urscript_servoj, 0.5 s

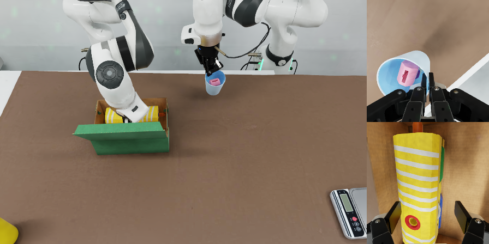R joints -10 8 29 -121 2 110 -75, 440 -227 74, -33 -2 -94, 94 7 -33, 81. L joints -17 -15 -37 -133 -9 115 6, 273 55 138, -8 9 -99, -78 -62 1, 6. Camera 1064 -33 896, -59 -1 -81, -1 100 0
servoj([-0.1684, 0.1332, 0.5004, -2.1045, 0.0368, 1.9238, -1.3022]) # right
rq_move(20) # right
servoj([-0.3008, -0.2622, -0.6508, -2.3188, -0.1559, 2.0003, 0.1072]) # left
rq_move(238) # left

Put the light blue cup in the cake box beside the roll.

servoj([-0.1761, 0.0678, 0.4962, -1.9796, 0.0583, 1.7272, -1.3152]) # right
rq_move(21) # right
servoj([-0.3478, -0.0868, -0.6168, -2.0709, -0.0157, 1.9569, 0.7286]) # left
rq_move(254) # left
